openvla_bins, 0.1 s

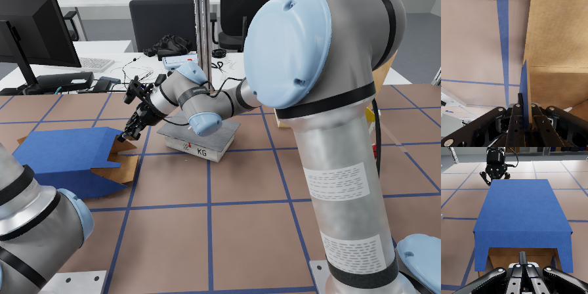R -303 -27 789, -76 54 36, -11 -65 75, 0. L -612 125 743, 71 52 48, -9 -60 79, 4. Camera 644, -1 -76 -65

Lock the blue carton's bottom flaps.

119 137 135 128 130 128 0 128 128 128 128 128 128 0
